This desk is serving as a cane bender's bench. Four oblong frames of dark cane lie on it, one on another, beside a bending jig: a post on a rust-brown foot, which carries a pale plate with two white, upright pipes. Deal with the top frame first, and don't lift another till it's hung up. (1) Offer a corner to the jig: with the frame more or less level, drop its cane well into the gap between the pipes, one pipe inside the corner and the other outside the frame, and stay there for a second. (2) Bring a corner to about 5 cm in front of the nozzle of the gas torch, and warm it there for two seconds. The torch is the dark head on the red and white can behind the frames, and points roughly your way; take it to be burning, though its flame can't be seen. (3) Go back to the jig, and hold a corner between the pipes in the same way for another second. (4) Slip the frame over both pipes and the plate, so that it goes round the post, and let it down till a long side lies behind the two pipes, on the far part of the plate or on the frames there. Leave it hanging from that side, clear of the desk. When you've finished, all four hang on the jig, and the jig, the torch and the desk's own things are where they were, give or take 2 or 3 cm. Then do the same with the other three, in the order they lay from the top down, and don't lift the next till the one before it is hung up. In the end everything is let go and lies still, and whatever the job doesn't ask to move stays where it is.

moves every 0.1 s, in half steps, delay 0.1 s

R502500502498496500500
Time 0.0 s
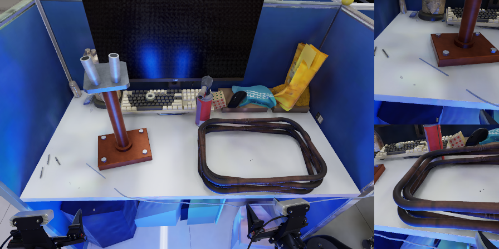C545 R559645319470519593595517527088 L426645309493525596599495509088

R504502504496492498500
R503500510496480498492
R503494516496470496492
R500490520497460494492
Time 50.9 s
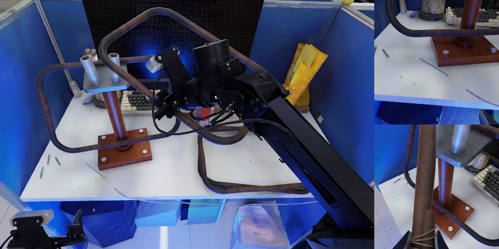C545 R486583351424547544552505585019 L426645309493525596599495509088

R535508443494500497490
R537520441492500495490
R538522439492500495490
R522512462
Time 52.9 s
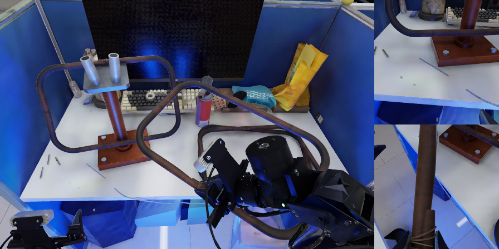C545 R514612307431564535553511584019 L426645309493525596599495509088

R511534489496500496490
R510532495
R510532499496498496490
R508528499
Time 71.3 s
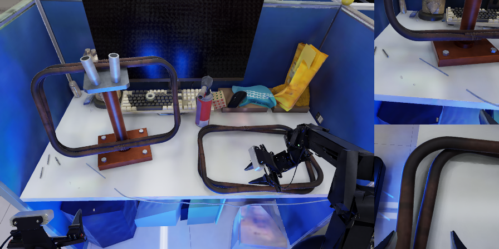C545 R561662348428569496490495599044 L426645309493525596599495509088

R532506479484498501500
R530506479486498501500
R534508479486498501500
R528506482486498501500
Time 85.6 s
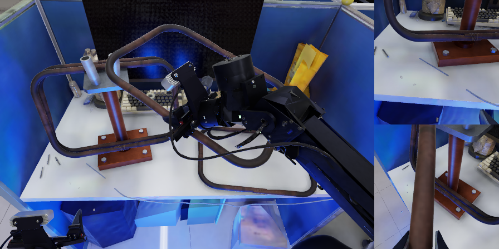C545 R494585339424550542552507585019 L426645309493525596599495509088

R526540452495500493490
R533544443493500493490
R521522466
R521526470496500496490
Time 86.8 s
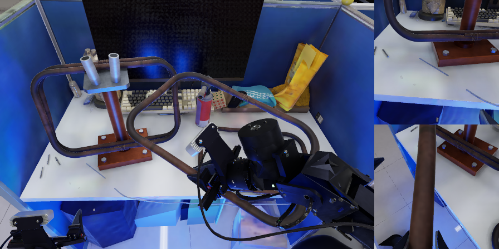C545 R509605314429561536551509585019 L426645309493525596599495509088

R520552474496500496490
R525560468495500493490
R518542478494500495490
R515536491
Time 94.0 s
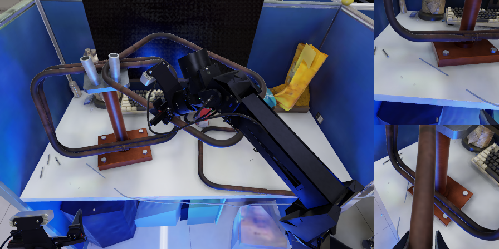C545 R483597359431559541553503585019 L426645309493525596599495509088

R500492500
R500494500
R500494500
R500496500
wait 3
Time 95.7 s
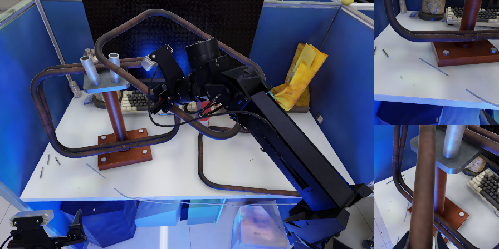C545 R481585360423546545551501586019 L426645309493525596599495509088

R477500468508470497490
R472508459511464493490
R466524457513462489490
R462540458513460487490
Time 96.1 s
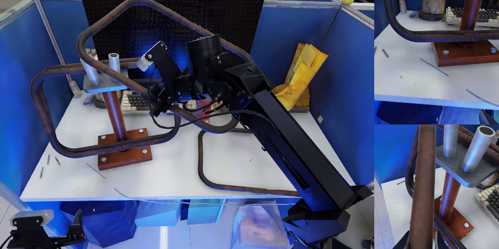C545 R477583354416544533533492594019 L426645309493525596599495509088

R461550464513462485490
R463556469516464483490
R460560474518466484490
R456562478522464484490
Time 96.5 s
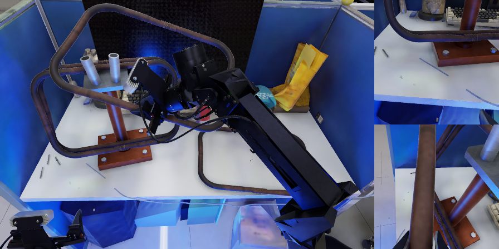C545 R472590349415548522514480597019 L426645309493525596599495509088

R451568486524468484490
R451570492524470484490
R466548497515480491490
R469550505517484491490
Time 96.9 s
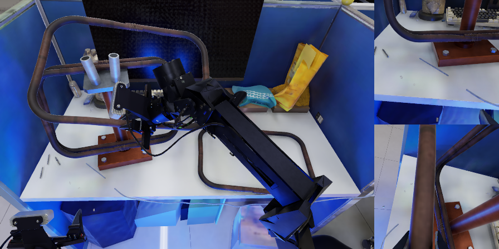C545 R462602346417554513492465593019 L426645309493525596599495509088

R463554511523486490490
R465554511521488492490
R465564509519488494490
R466566517522490496490
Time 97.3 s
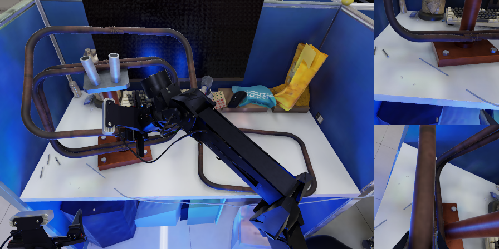C545 R458610348419556515484454587019 L426645309493525596599495509088

R468564521524492496490
R472564524522494500490
R476570522520496502490
R482574526520498504490
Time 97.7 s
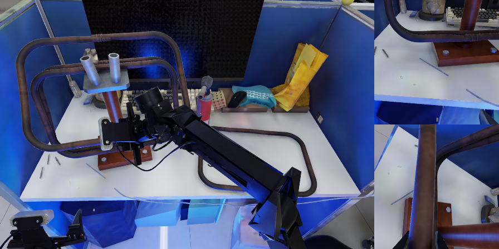C545 R453625353420556521479441578019 L426645309493525596599495509088

R486542517514498505490
R488534517513498507490
R488548525515498507490
R492564525514498505490
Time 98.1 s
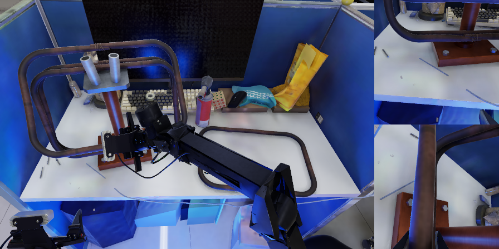C545 R451634356418551526480432571019 L426645309493525596599495509088

R489568531516498505490
R489570533515500507490
R489566533515500507490
R492546521510498505490
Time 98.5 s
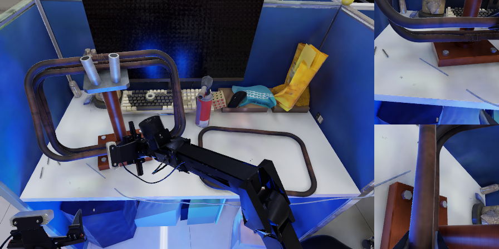C545 R450646362417547531482425564019 L426645309493525596599495509088

R492534517508498505490
R492530517508498505490
R493536515506498505490
R495536512504498502490
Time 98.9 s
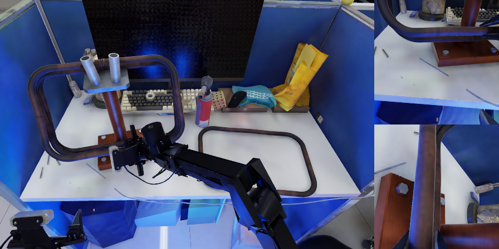C545 R449652366416543534483420558019 L426645309493525596599495509088

R495528510
R497522508502498502490
R497520508
R495518508502498504490
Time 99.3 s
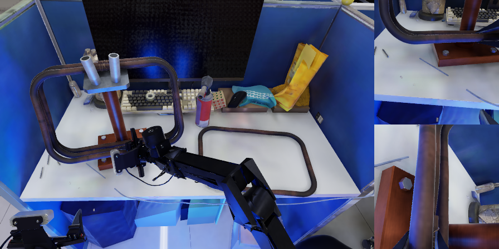C545 R448656368416541536483418555019 L426645309493525596599495509088

R495518508
R495518506
R498512502
R498508500
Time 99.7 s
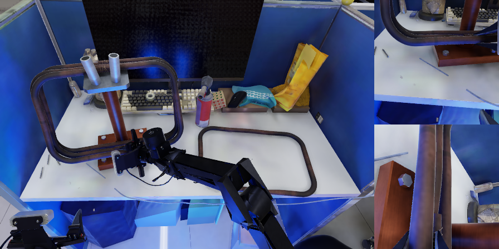C545 R448659369416540536484417553019 L426645309493525596599495509088

R498508498
R498508498
R498508498
R498508498
R500506498
R500506498
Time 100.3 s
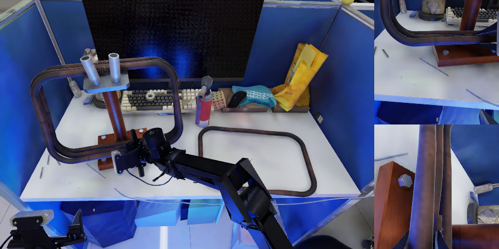C545 R448659369415539536484417553019 L426645309493525596599495509088

R500506498
R502504500
R502504500
R502504500
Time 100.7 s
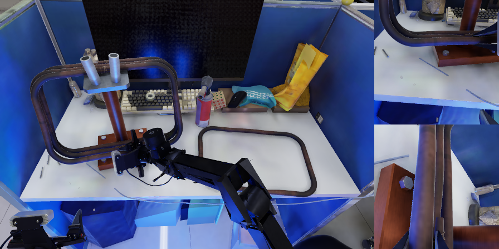C545 R447659369415539535484417554019 L426645309493525596599495509088

R502504500
R502504500
R502504500
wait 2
R502502500502500500514
R502502500502500500510
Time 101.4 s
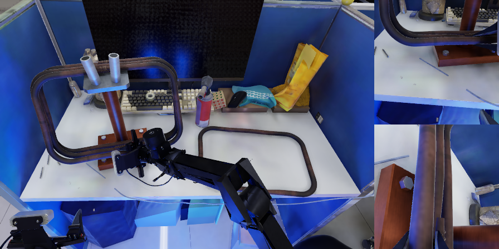C545 R448659369415539535484418555020 L426645309493525596599495509088

R500498502502500500507
R498504496
R498504496
hold
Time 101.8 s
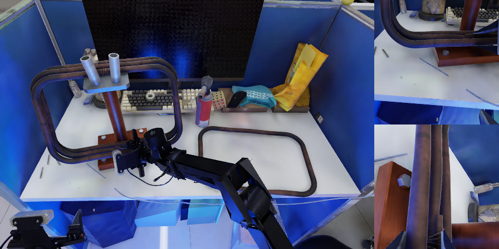C545 R448659370415538535485417554029 L426645309493525596599495509088

R507496491
R514490481
R533478469498500498506
R548470462496502500506
R537474473
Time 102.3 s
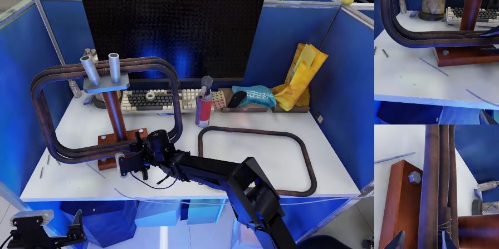C545 R453658365416541535484419556032 L426645309493525596599495509088

R544488484492502499505
R562502483484504497500
R574504481480504496500
R546502484486502499500
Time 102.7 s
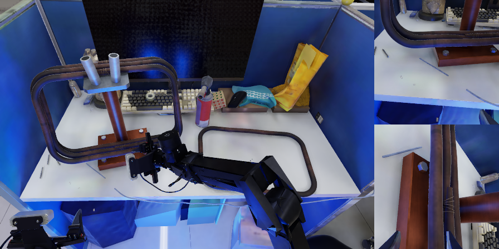C545 R465655362418545536484423562038 L426645309493525596599495509088

R544506482484502499500
R558512477480502498500
R572512480478504498500
R549508488484502499500
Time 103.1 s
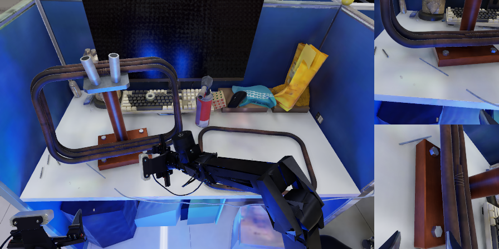C545 R476656360420550534486430570038 L426645309493525596599495509088

R546510484484502499507
R556512477480502498507
R572514478476504498500
R549510486482502498500
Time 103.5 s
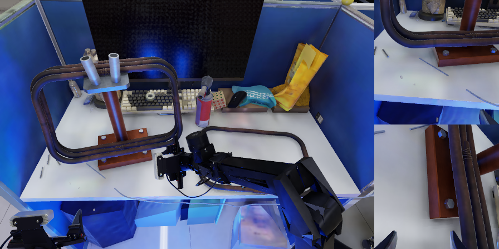C545 R488658358422554532488437577044 L426645309493525596599495509088

R546512482482500498500
R556514477478500498500
R572514476476502498500
R548512482482502498500
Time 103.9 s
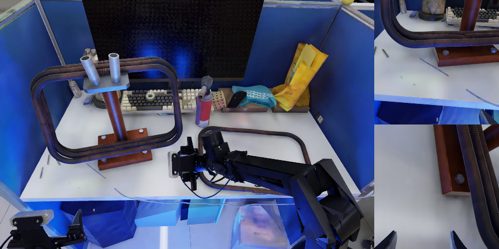C545 R499659356424559529490446584044 L426645309493525596599495509088

R544512478482500498500
R556514475480500500500
R574516477476502500500
R548512480484500501500
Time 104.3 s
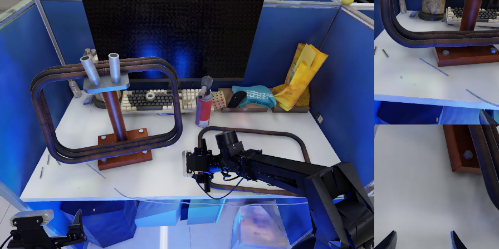C545 R511661355426562525493455589044 L426645309493525596599495509088

R544510476482498500500
R554510475480500500500
R573514474476502500500
R544512476482500500500
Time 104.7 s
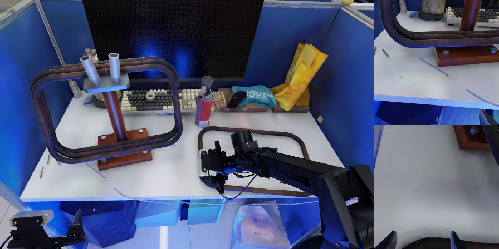C545 R520662353427565522495463593044 L426645309493525596599495509088

R543510474482498502500
R553510473480500504500
R571512474476502502500
R542506480482498502500
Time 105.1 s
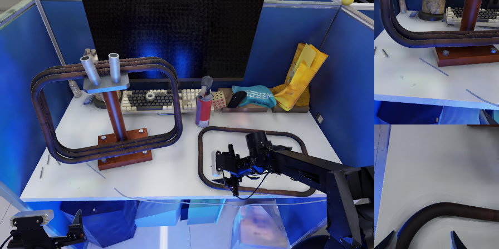C545 R532664351429568517498473596044 L426645309493525596599495509088

R540506478482498504500
R552512475477500506500
R569514474474504504500
R540510476482500504500
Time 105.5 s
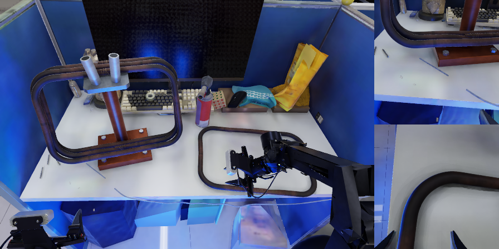C545 R545665349430570512502485599044 L426645309493525596599495509088

R538508475481500506500
R550508476479502508500
R562510475475504506500
R540506478481500506500
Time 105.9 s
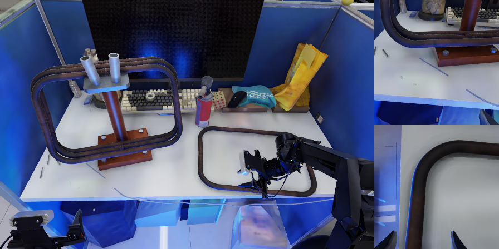C545 R556667347430571507505495600044 L426645309493525596599495509088

R528504478483498507500
R528504480483500507500
R528506478483502507500
R524506480486502505500
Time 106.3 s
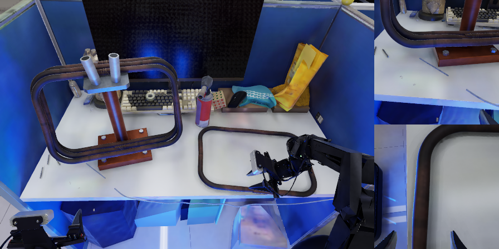C545 R562668346429570503506501600044 L426645309493525596599495509088

R518504484488500505500
R511504485490500503500
R509504485490500503500
R509504485490500505500
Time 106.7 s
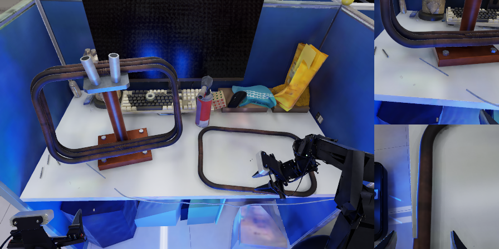C545 R567668345429570501507505600044 L426645309493525596599495509088

R511504485490500505500
R509502485490500505500
R503500486492500503500
R497500488494500503500
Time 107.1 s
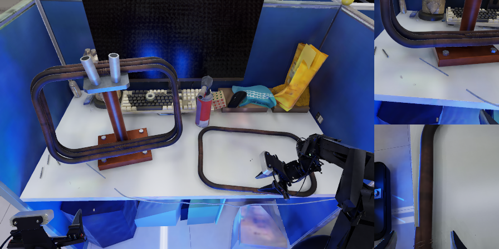C545 R569669345429570500508507599044 L426645309493525596599495509088

R495502488494498503500
R495500490494500503500
R495500490494500503500
R495500490493500505500
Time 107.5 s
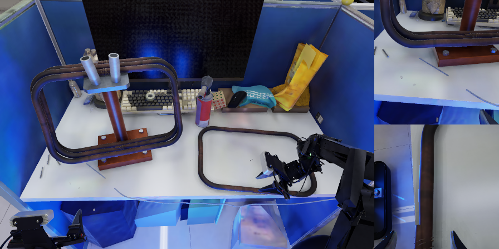C545 R570669345429570500507508599044 L426645309493525596599495509088

R495500491496500504500
R496500496
R496498498
R496498500
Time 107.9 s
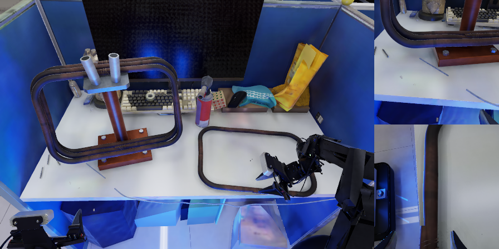C545 R569669343428570498507510599044 L426645309493525596599495509088

hold
hold
hold
hold
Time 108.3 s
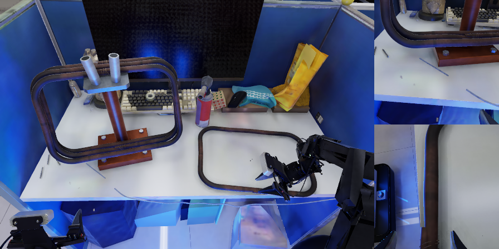C545 R569669343428569498507510599044 L426645309493525596599495509088

R506518499498500502500
R514538499496500502500
R516548499
R512546501496500498500
R506532501
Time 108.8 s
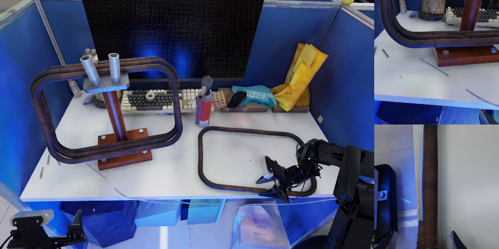C545 R570676343426568497508513599044 L426645309493525596599495509088

R504522498
R504512498498498498489
R504510498498498498489
R504506498498498498494
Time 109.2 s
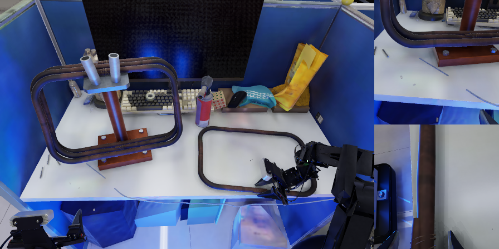C545 R570678343426568497508513599037 L426645309493525596599495509088

R504504498
R504504498
R504506498
R504504498500500498491
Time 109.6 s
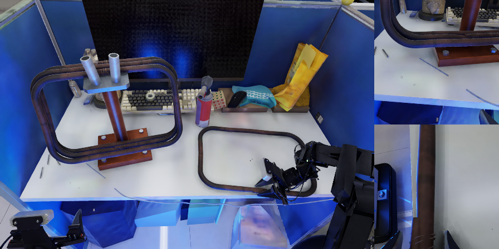C545 R571678343427568496507514599034 L426645309493525596599495509088

R502502498500500498491
R502502498500500498495
hold
hold
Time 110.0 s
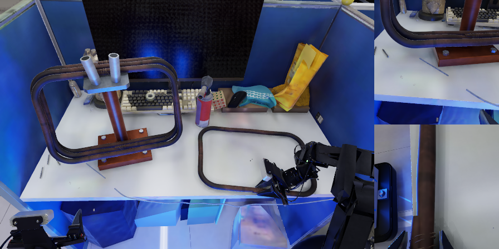C545 R571678343427568496507513599026 L426645309493525596599495509088

hold
R502502500500500498474
R502502500500500498474
R500500500500500500481
R500500500500500500481
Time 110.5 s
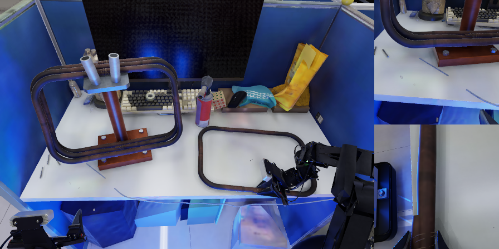C545 R571678343427568496507513599019 L426645309493525596599495509088

R500500500500500500481
R500492500504500498490
R500484500510500499490
R493466489512500501490
R485448483516502503490
R472438475515504509490
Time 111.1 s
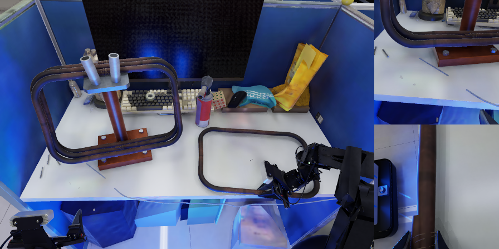C545 R571676339429570497507512599019 L426645309493525596599495509088

R464438471515504513490
R471456487511504515490
R479470506511504515490
R487480515509502513490
